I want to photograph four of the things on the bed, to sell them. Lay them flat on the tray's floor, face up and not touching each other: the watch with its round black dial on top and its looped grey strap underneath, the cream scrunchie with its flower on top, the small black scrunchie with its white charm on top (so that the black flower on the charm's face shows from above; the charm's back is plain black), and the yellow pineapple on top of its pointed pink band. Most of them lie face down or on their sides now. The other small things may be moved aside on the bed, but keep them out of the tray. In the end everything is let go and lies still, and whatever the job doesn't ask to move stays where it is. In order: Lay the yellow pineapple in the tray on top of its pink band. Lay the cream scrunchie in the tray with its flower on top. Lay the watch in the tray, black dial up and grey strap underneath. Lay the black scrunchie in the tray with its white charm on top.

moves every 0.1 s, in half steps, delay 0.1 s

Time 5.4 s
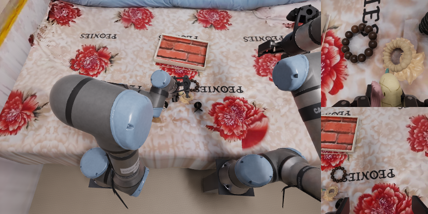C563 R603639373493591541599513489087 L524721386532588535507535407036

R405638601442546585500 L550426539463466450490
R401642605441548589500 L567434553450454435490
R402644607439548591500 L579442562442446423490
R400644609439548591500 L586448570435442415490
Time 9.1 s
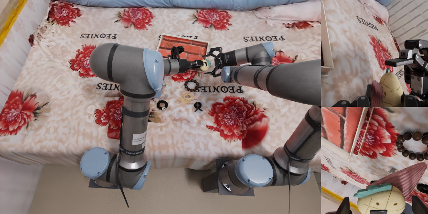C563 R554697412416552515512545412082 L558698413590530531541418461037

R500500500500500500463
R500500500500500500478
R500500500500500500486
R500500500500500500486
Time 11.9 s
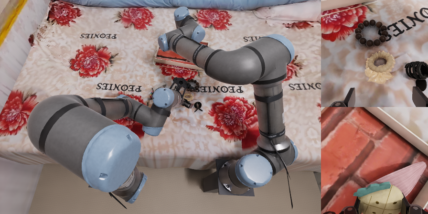C563 R543725455524597506544495410054 L527715368534583544584495446082

hold
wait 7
R500502500 L500506502504500498500
R500506500 L502512504508500496500
R500512500504502500490 L504524508515500489500
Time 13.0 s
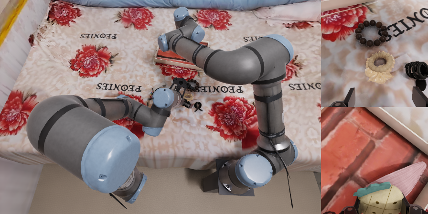C563 R543725456524597505544494410054 L527714368534583545584495446082

R500520498506502502490 L509536512523500485500
R500524498506502502490 L511546513529500480500
R498522498506502502490 L513552517533500478500
R498514498 L519558525531500480500
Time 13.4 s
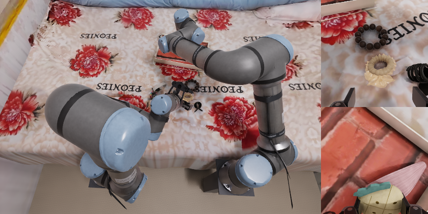C563 R543727456524597507543496410054 L528718369538577551584495445082

R498508498 L526562533525500483500
R498504498502502500527 L530562538517500487500
R498500498500502500527 L534562542512500491500
R498498500500500500527 L530548538506500496500
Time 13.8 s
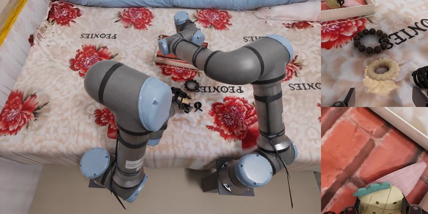C563 R543729455524597508543497410054 L531726373544568559583495445082

R498498500500500500527 L524538531
R494488498500500500522 L515524521
R492478498500500500506 L509514514
R486452495 L506506508502500500460
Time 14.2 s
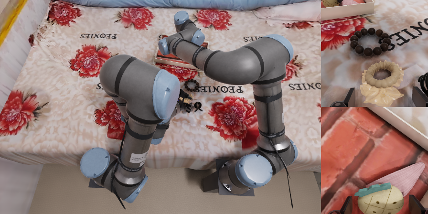C563 R543728455524597508542497409081 L534730377545566561583495445082

R480428495 L504502504502500500460
R480426493 L502500504502500498460
R480430495
R486450495 L500500502500500498468
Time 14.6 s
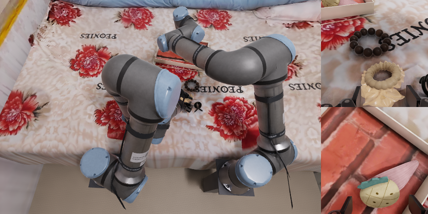C563 R542722455524597508542497409081 L535731377545566561583495445060

R490466497 L500500502500500500483
R494480498 L500500502500500500488
R496488498 L500500502500500500488
R496494500 L500500502500500500488
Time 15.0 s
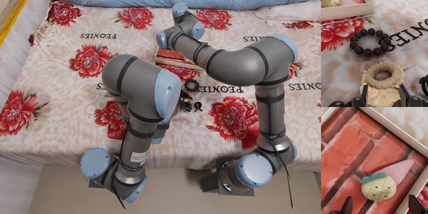C563 R541717454524597508542497409081 L535731377545565561583495445047

R496496500
R496496500
R496498500
R496498500
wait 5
R500496494501498512500 L500490500
R501492490499496520500 L500482498
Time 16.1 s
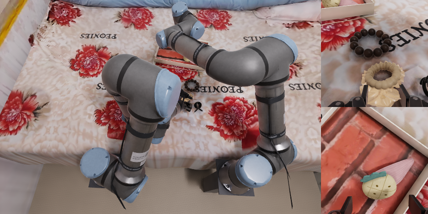C563 R540717455524597508542497409081 L535731378545565561583495445047

R505482476498492546500 L500456500498498498490
R508474466496488568500 L500434502
R510464455495484588507 L499426518485488485490
R509456449495480602507 L498422532475478473490
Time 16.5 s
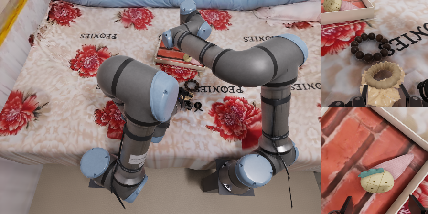C563 R540715452507599507545503411081 L535727378545565561583494445047

R511450445496480610507 L497430556460462454490
R511446443496478616507 L496436576447450441490
R513442441496478618500 L495444590436442429490
R513440441494478618500 L493448600430436424490
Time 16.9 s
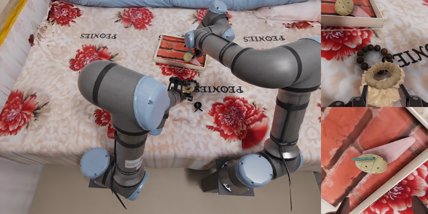C563 R541710446463593503546521414087 L534718384548567557587473459047

R515440443496480616500 L494450604426434420490
R517442443494480614500 L494450606426432420490
R516454453495484596500 L494450606426432418490
R516462463496488578500 L494450606426432418490
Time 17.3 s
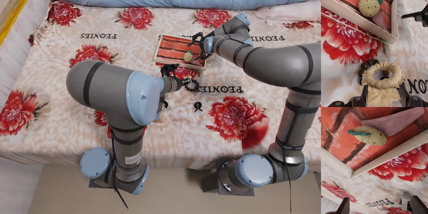C563 R541703438424564495539540417087 L534713396555566551578438496047

R513476477497494552500 L494452606424432418490
R509486487500496532500 L494454608424432418490
R508496494499498516500 L494454608424432418490
R504500496500500508500 L494454608424432418490
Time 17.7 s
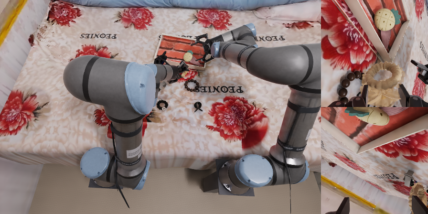C563 R543699435410542491531549418087 L533706409563561548548421537047

R504504498 L494456606426434420490
R504504498 L493458602426436422490
R504506500 L495464586438446435490
R502506500 L496472570451456447490
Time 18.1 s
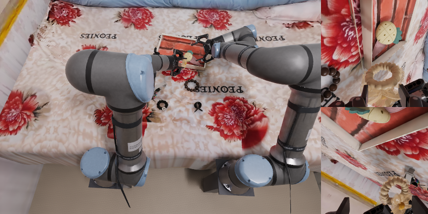C563 R543698435409540491530550419087 L533701422569554549507428569047

R502506500 L496482546466470466490
R502506500 L497490528481482479490
R502506500 L499494516489490489490
R502506500 L498498508496496494490
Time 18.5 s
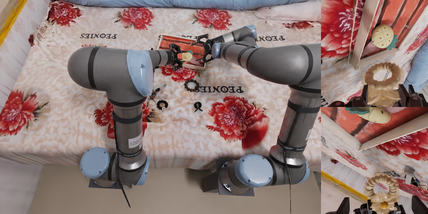C563 R543698435409540492530550419087 L532698429571550550485441580047

R502504500
R502504500
hold
hold
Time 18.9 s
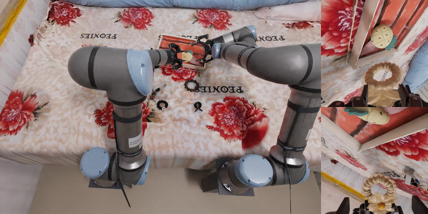C563 R543699435409540491530550418087 L532698430571549551483443580046

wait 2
R490504499500498498500
R480508499
R458518496500496494500
R436528495501494490500
R426532494502496492500
R423536492502496492500
R436530493
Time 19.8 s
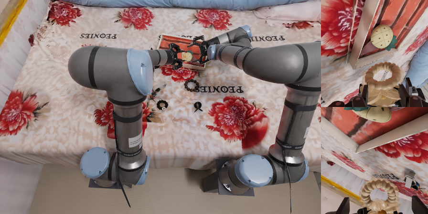C563 R537702434410543490532549419087 L532698430571549551483443580046

R450524493
R468516496
R480510497
R490506499500500500460
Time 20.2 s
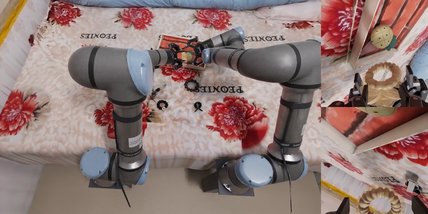C563 R530705434411544490534549419087 L532698430571549551483443580046

R494502498500500500460
R496502498500500500460
R498500498
R498500498500500500461
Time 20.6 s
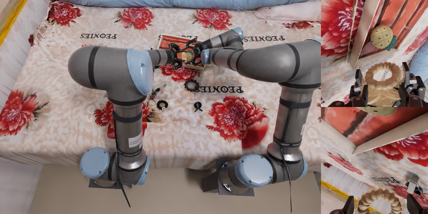C563 R530706433411544490534549419069 L532698430571549551483443580046

R498500500500500500476
R498500500500500500485
R498500500500500500485
R498500498500500500485 L500498500500500500536
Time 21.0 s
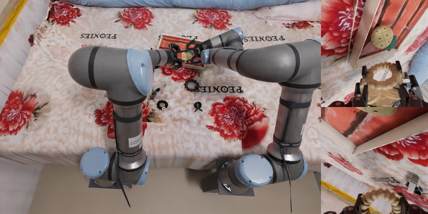C563 R530705434411544490533549419053 L532698430571549550483443580046

L500498500500500500536
R502502502 L492492492500500500536
R504504504 L481486485500500500536
R513508513502498498490 L458476468496496502524
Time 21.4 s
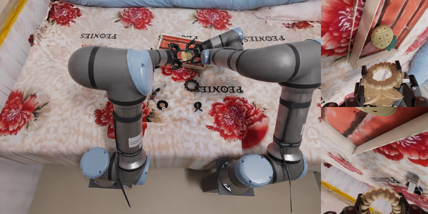C563 R530706433411544490533549419053 L532698429571549550483443580065

R523512523502496496490 L437468453490494505509
R534508544509488483490 L423484440471480512500
R543504564514478471490 L412500433453468521500
R555502593525464451490 L410528427433454530476
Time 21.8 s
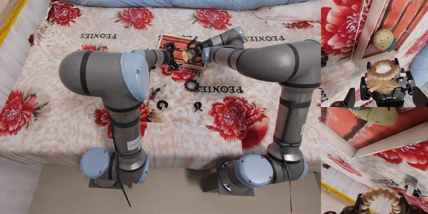C563 R532707436412547489536549421053 L526695425568553550481446582082

R562500619535452434490 L408548423418442536477
R571508638542440420490 L410562419408436541477
R576516650547432409490 L411568417402432543490
R581536658549428405490 L414564418404432545491
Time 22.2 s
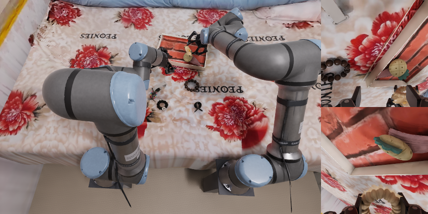C563 R539708450429569482561546435053 L515700416549576542468471590063

R585550664551426401490 L416562418404434543500
R583572660549430405490 L428550432420444538500
R579588658547432407490 L441540443436456531500
R563598629538446426490 L462526462457470520500
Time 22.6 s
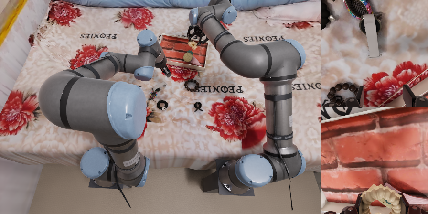C563 R549715469468593484591526466053 L505708407525595518446499584058

R547602602529458442490 L477516477475482513500
R529588565518474463490 L487508489486490507500
R516572539511484477490 L494504494494496502500
R507548520505492488490 L498502498
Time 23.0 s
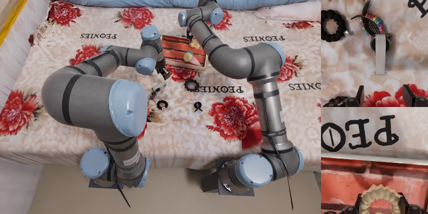C563 R556727482496600493599504486053 L501711404517598506438506578058

R503528510504496494490
R500514504
R498508502
R498504500
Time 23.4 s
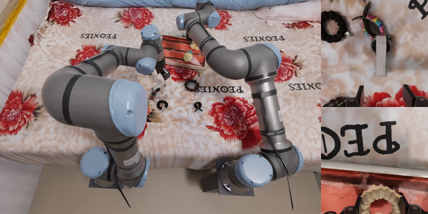C563 R556731484499600495599500489053 L501711403517598506438506578058

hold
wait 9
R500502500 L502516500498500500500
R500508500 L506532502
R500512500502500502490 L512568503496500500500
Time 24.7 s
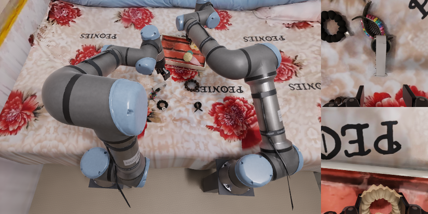C563 R556732484500600496599500489053 L501711404517598506438507578058

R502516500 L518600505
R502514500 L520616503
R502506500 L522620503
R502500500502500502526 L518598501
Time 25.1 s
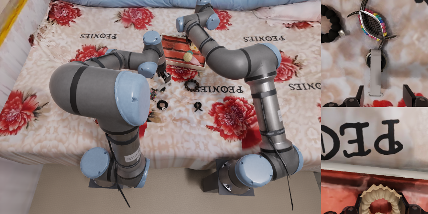C563 R556734484499600496599500489053 L503721404517598504438507578058

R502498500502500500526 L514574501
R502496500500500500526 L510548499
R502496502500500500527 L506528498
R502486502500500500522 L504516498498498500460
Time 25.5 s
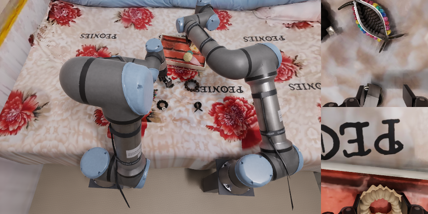C563 R556734484499600497599501489065 L505731405517598504438508578058

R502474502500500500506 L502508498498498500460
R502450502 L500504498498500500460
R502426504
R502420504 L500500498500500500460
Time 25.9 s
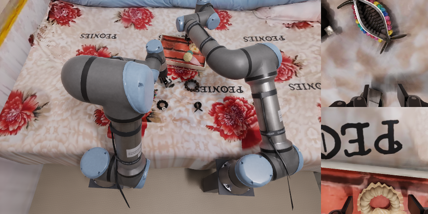C563 R556731484499600496599500489079 L505732405517598504437508578036

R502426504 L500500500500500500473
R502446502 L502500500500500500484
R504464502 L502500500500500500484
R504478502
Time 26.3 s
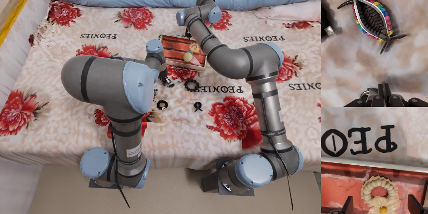C563 R556723484499600496599500489079 L505732405517598503438508578004

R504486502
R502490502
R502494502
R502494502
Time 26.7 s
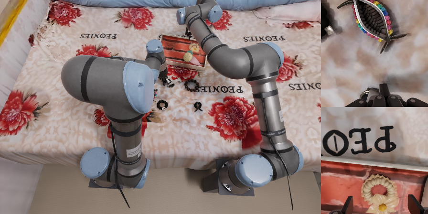C563 R556722484499600496599500489079 L505732405517598503438508578002

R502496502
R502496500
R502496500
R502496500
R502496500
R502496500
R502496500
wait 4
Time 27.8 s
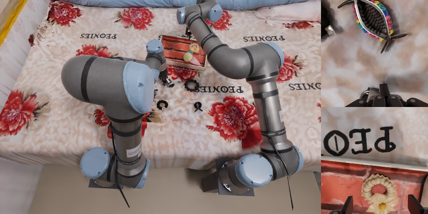C563 R556721484499600497599500489079 L505732405517598503438508578002

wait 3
L498488500
L496478498
L514446505502508498498
L533418512506516498498
L573394522510532495498
L608378530514546493498
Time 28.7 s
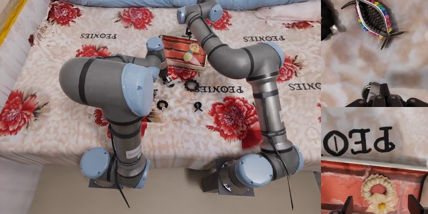C563 R556721484499600497599500489079 L506727405518598503440508579002

L610388530514546493540
L604404527514542493540
L573432518510530495540
L547456512506520496540
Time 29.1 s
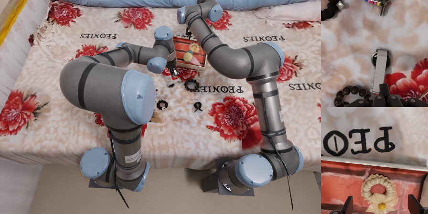C563 R556721484499600497599500489079 L518715408521598505455505589010

L526476507504510498540
L514488503502506498527
L508494502500502500516
L504496502500502500516
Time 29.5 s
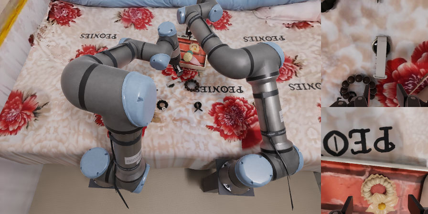C563 R556721484499600497599500489079 L522711410522597506460504592049

hold
hold
hold
hold
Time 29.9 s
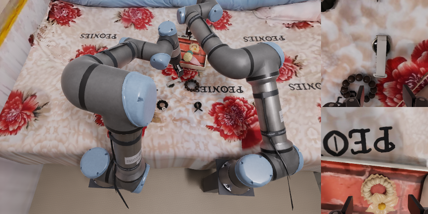C563 R556721484499600496599500489079 L523710410522597505461504592058

L504516500502502500500
L508532500504502498500
L516568503506504498500
L522600503508504496500
L526614505506504498500
L528616505506504498500
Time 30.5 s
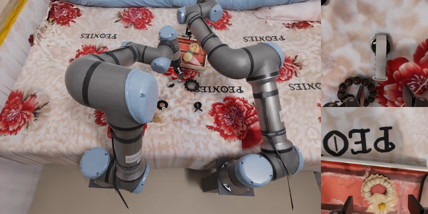C563 R556721484499600496599500489079 L524717410523597507462502593058

L522594505
L516572503
L510546501
L506528500
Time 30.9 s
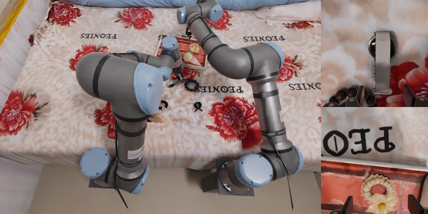C563 R556721484499600496599500489079 L527729411524597509464501593058

L502516498500498500460
L502508498500498500460
L500504498500498500460
hold
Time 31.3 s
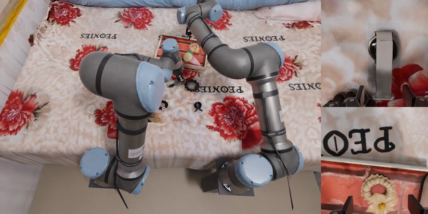C563 R556721484499600496599500489079 L528731411524597509464500593051

L498500498500500500460
L498498498500500500473
L498498498500500500480
L498498498498500500480
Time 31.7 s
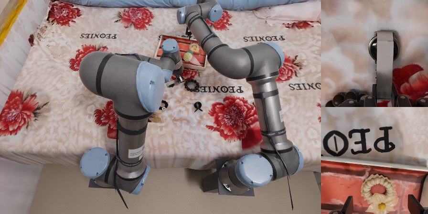C563 R556721484499600496599500489079 L528731411524597509463500593022

R503492488495502510500 L498488498498500500480
R505486474489502519500 L498478498
R509464439476504543500 L502452500502500500490
R515444409463504562500 L504426504506502498490
R520424381452506583487 L525402513524504491490
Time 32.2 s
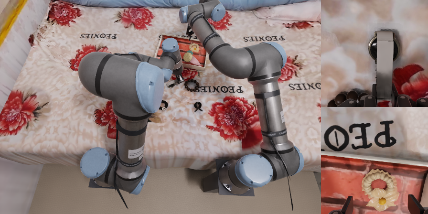C563 R556720481491599492599508488079 L528730411524597508463501593022

R523410363445506595487 L543388518539508486490
R524400355439508603487 L568382528561512477490
R524394351438508607490 L588380533579516470490
R524394353438510607495 L600378537590518465490
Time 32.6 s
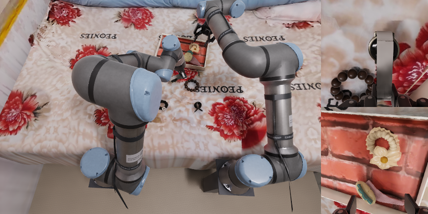C563 R559711465456585471590540481068 L532718413529593522466489593022

R525394358440510605500 L608376538598518463490
R523402373445510597500 L610374536602520461490
R524412385449510589500 L612376536604520460490
R519430411460510570500 L612378534604520460490
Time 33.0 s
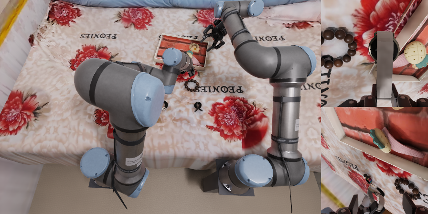C563 R561699447426548454565567465066 L545704419545573552468458585022

R516444433469508554500 L612378532604520460490
R512464459480506533500 L593396525588518467490
R507478476487504519500 L577410520573514472490
R505488488495502510500 L551440511549510481490
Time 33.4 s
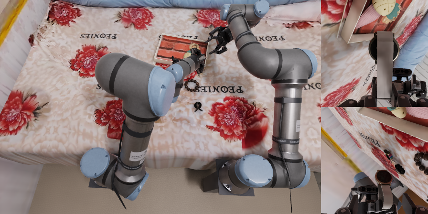C563 R563692437415522451546575453066 L558690423559538571466432564022

R504494494496502504500 L530462506531506488490
R502498498 L516478503518504493490
L508488502508502498490
L504492500
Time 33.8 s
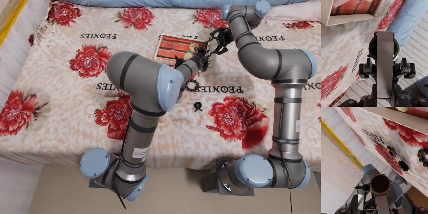C563 R564691436415518451544576452066 L563685424563522574463424554022

L502494500
L502496500
L502496502
L502496502
L500496502
L500496502
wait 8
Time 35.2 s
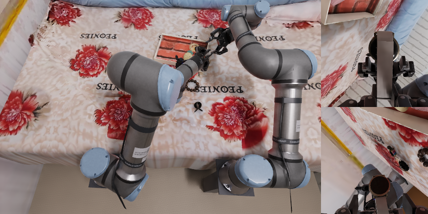C563 R564691436414518452544575451066 L564684424563522574463424553022

hold
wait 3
R492502494
R481504489498502502500
R459508476496504502500
